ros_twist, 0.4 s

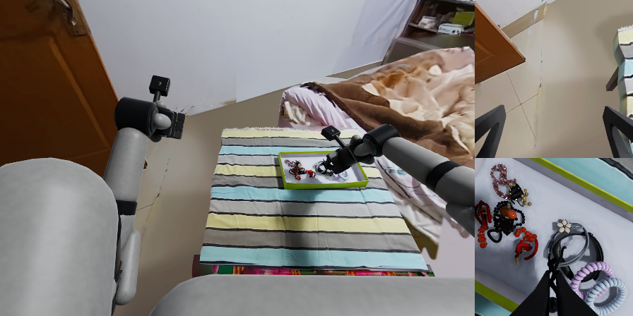R 601 -252 65, 40 24 -88, 52 -85 0, 5. L 596 274 244, 75 12 -65, -2 -98 -21, 89. Base. Camera 66 59 659, 69 0 -72, 1 -100 1

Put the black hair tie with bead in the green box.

right_twist: {linear: {x: 0.008, y: -0.012, z: -0.041}, angular: {x: 0.02, y: 0.00, z: -0.02}}
right_gripper: {position: 0.001}
left_twist: {linear: {x: 0.000, y: 0.000, z: 0.000}, angular: {x: 0.00, y: 0.00, z: 0.00}}
left_gripper: {position: 0.089}
cmd_vel: {linear: {x: 0.000, y: 0.000}, angular: {z: 0.000}}
